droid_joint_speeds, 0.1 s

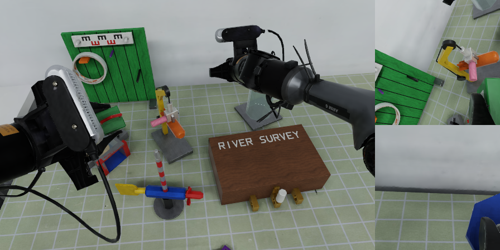R joints 30 128 -105 -54 29 64, 577 -74 166, 82 6 -57, 8 -100 1, 16. L joints -12 56 -45 -39 30 89, 288 167 294, 72 -47 -52, -69 -37 -62, 34. Camera 18 34 588, 66 3 -75, -1 -100 -5

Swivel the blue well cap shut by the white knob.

[-0.05, -0.22, 0.40, -0.28, -0.13, 0.29, 1.00, 0.00, 0.00, 0.00, 0.00, 0.00, 0.00, 1.00]
